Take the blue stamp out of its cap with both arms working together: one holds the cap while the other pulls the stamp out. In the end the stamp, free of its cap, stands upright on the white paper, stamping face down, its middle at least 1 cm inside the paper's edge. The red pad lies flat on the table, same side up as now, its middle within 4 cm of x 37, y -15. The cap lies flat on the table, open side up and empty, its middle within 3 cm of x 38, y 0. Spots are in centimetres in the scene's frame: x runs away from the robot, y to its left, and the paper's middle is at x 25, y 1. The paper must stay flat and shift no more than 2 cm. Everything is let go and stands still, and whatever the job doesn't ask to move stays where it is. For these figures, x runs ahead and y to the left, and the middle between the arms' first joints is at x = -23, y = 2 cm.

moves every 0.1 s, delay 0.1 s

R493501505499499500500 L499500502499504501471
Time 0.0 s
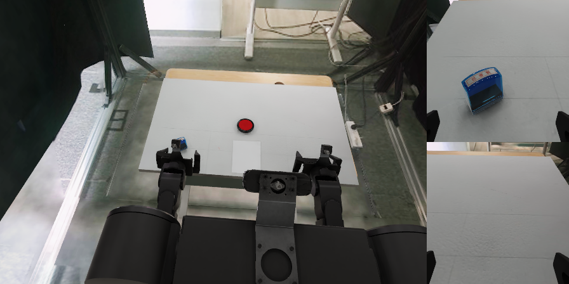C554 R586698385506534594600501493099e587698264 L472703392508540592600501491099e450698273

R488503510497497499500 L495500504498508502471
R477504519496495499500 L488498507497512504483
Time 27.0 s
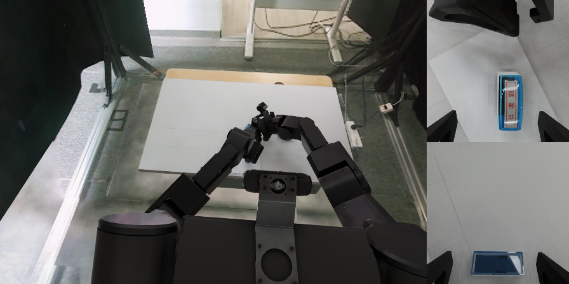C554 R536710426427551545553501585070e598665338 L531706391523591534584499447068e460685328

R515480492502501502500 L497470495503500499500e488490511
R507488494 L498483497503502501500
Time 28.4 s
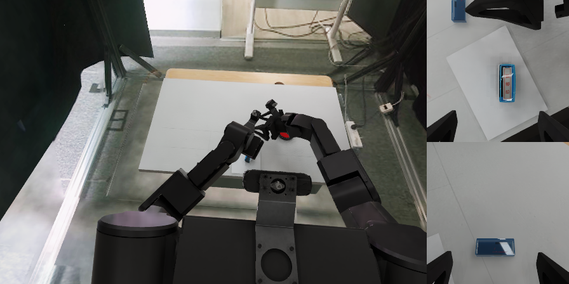C554 R541704424427550546554501584070e603668332 L529695390524590537585499447068e457682331

hold
hold
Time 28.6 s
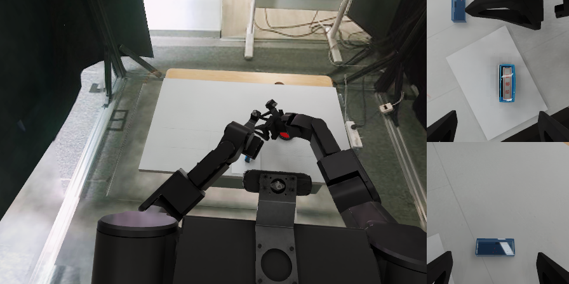C554 R541704424427550546554501584070e603668332 L529695390524590537585499447068e457682331

hold
hold
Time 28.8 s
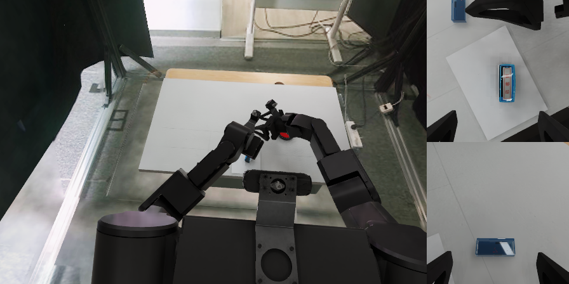C554 R541704424427550546554501584070e603668332 L529695390524590537584499447068e457682331

hold
hold
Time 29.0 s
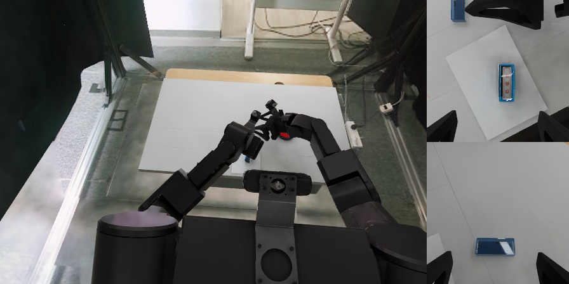C554 R541704424427550546554501584070e603668332 L529696390524590537584499447068e457682331

hold
hold
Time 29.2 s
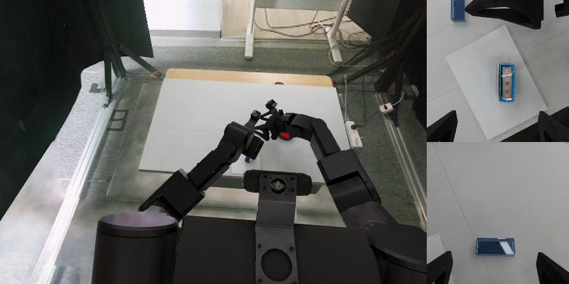C554 R541704424427550546554501584070e603668332 L529696390524590537584499447068e457682331

done
